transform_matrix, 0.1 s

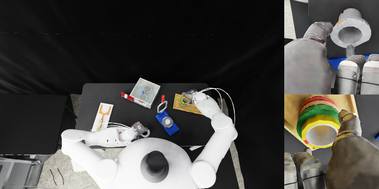R 562 -318 66, 0 -1 -100, -98 -21 0, 81, tips -52 -55 197, -48 -149 197, -18 -80 94, 2 -80 88, 23 -81 82. L 270 62 100, 0 0 -100, 80 -60 0, 44, tips -43 75 196, -42 127 197, -17 77 97, 3 78 91, 24 78 85. Camera 8 50 1295, 45 1 -90, 0 -100 -1
right matrix: 0.206 -0.979 -0.003 0.562 -0.978 -0.206 -0.010 -0.318 0.009 0.005 -1.000 0.066; gripper: 0.081; thumb: -0.052 -0.055 0.197; index: -0.048 -0.149 0.197; middle: -0.018 -0.080 0.094; ring: 0.002 -0.080 0.088; little: 0.023 -0.081 0.082
left matrix: 0.597 0.802 -0.001 0.270 0.802 -0.597 -0.003 0.062 -0.003 0.001 -1.000 0.100; gripper: 0.044; thumb: -0.043 0.075 0.196; index: -0.042 0.127 0.197; middle: -0.017 0.077 0.097; ring: 0.003 0.078 0.091; little: 0.024 0.078 0.085

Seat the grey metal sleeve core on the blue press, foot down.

right matrix: 0.206 -0.979 -0.002 0.562 -0.978 -0.206 -0.012 -0.318 0.011 0.005 -1.000 0.072; gripper: 0.084; thumb: -0.052 -0.056 0.197; index: -0.048 -0.148 0.197
left matrix: 0.598 0.802 -0.002 0.270 0.802 -0.598 -0.002 0.062 -0.003 0.000 -1.000 0.100; gripper: 0.046; index: -0.042 0.126 0.197
